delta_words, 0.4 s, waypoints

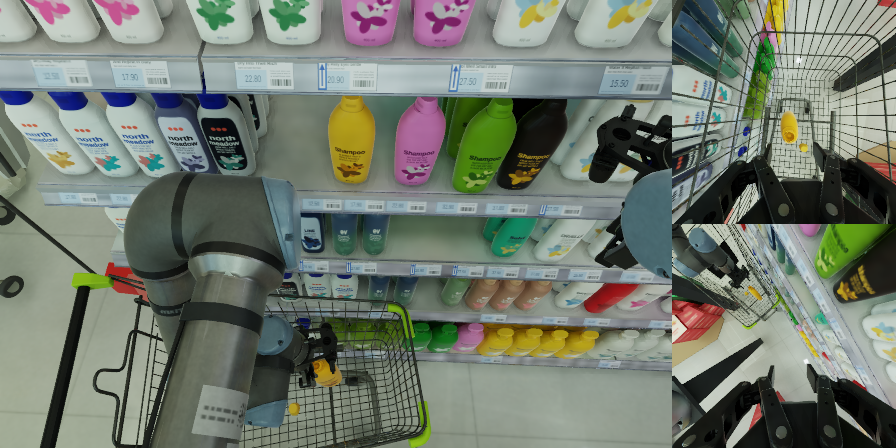R 361 515 272, -1 100 0, 57 1 82, 53. L -86 1085 250, 18 98 6, 17 2 -98, 66. Camera 656, -2 86 52, 100 2 0

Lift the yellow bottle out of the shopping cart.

R right 0 tipaway 0 close 1 L right 13 down 93 away 4 tipnear 3 ccw 6 close 1
